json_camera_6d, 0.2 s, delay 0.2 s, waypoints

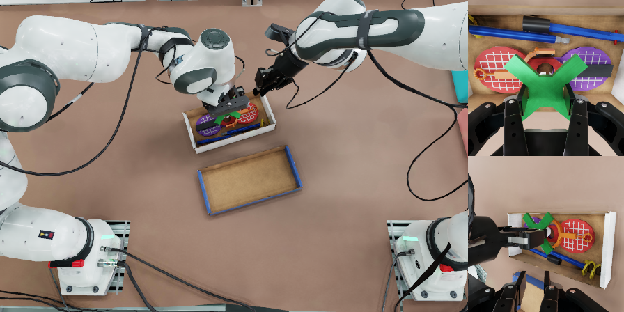R 79 -197 957, -55 45 70, 78 -3 63, 26. L -31 -160 1074, 4 34 94, -95 30 -7, 50. Camera 1036, -4 -33 -94
{"right": {"position": [0.079, -0.197, 0.957], "rotation": [-0.300, -0.894, 0.333, 0.778, -0.027, 0.628], "gripper": 0.026}, "left": {"position": [-0.031, -0.160, 1.074], "rotation": [0.307, 0.889, -0.340, -0.951, 0.302, -0.070], "gripper": 0.050}}

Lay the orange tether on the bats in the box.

{"right": {"position": [0.079, -0.197, 0.957], "rotation": [-0.305, -0.894, 0.327, 0.776, -0.035, 0.629], "gripper": 0.026}, "left": {"position": [-0.029, -0.154, 1.073], "rotation": [0.305, 0.892, -0.334, -0.952, 0.300, -0.067], "gripper": 0.010}}
